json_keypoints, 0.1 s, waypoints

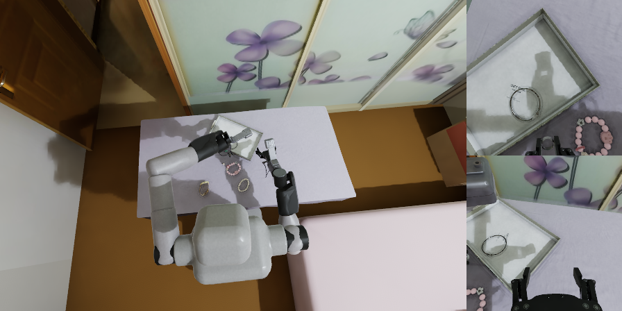R 460 -226 132, 80 9 -60, 13 -99 3, 70. L 485 -26 72, 17 -9 -98, -90 -43 -11, 21. Camera 44 -22 1285, 32 -2 -95, -9 -100 -1
{"right": {"points": [364.7, -236.5, 203.8, 454.1, -181.1, 130.5, 466.1, -270.5, 133.2]}, "left": {"points": [464.4, -15.2, 190.3, 466.4, -34.3, 70.1, 502.7, -16.9, 74.8]}}

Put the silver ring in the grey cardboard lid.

{"right": {"points": [364.7, -236.5, 203.8, 454.1, -181.0, 130.5, 466.1, -270.6, 133.2]}, "left": {"points": [484.9, -20.2, 183.3, 496.6, -34.6, 64.3, 514.5, -25.9, 66.7]}}
